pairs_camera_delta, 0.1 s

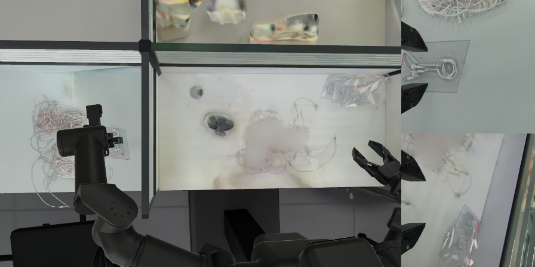R 620 48 1032, -32 -66 68, 92 -38 6, 64. L -356 35 1088, -5 5 100, 99 -14 6, 51. Camera 1162, 6 2 -100

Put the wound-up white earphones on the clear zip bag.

R: rotation rx=+0.0 ry=-0.1 rz=+0.0 grip=+1 | L: position x=+3 y=+8 z=-45 rotation rx=+6.8 ry=-1.5 rz=+0.3 grip=+11
